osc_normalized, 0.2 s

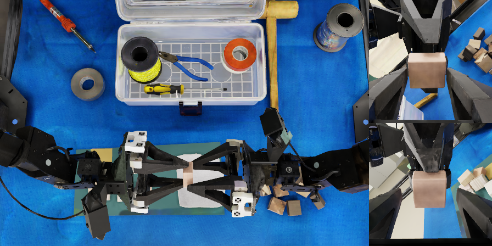R -125 -8 164, -2 100 -4, 71 -1 -71, 52. L -122 14 165, -1 -100 0, -70 1 -71, 33. Camera -159 6 785, 20 1 -98, 1 -100 -1

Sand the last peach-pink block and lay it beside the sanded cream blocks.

[-0.002, -0.001, -0.006, -0.003, -0.007, 0.002, -0.69, 0.010, -0.001, -0.001, 0.000, 0.000, 0.000, 1.00]
